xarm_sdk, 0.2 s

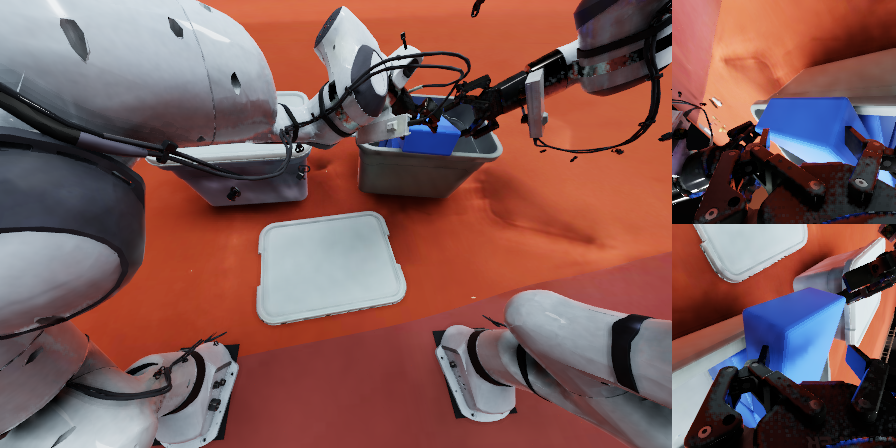R 572 -339 366, 17 73 -66, 24 62 75, 88. L 542 -248 358, 10 -75 -66, 54 60 -60, 88. Camera 67 22 694, 50 -5 -86, -6 -100 2
right.set_servo_cartesian([572.0, -338.6, 365.5, 131.6, -4.1, 163.2])
right.set_gripper_position(850)
left.set_servo_cartesian([542.5, -248.0, 358.2, -137.8, 27.6, 160.8])
left.set_gripper_position(850)

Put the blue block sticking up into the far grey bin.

right.set_servo_cartesian([564.9, -331.5, 360.9, 130.5, -2.4, 163.4])
left.set_servo_cartesian([532.4, -250.6, 351.4, -137.4, 29.8, 161.0])
left.set_gripper_position(847)
